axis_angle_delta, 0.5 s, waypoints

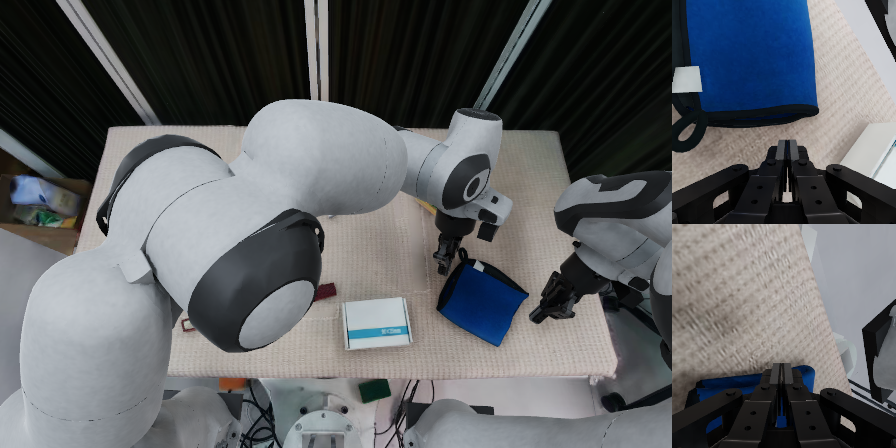R 239 -426 68, -49 32 -81, -75 32 58, 2. L 327 -237 78, -53 -4 -85, -74 52 43, 1. Camera 106 -10 857, 36 1 -93, 5 -100 1

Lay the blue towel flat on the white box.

right position: 0.0 0.0 -0.2; rotation: 0.83 -0.51 -0.23 0.2; gripper: 0.0
left position: 0.4 -0.2 -1.0; rotation: 0.78 0.32 -0.54 1.6; gripper: 0.0
